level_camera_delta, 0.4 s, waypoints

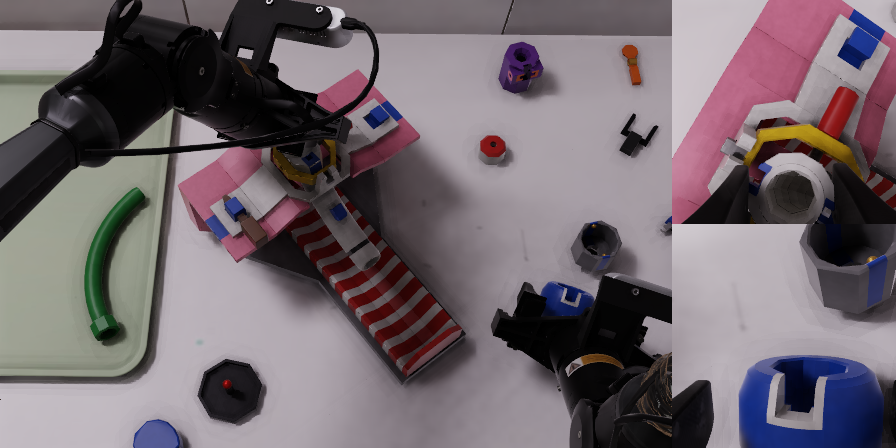R 217 837 302, 3 68 73, 96 19 -22, 74. L -51 696 430, 35 89 29, 90 -23 -37, 34. Camera 864, -1 90 43, 100 1 0

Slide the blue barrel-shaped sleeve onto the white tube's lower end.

R500500500500500500477 L500500500500500500490
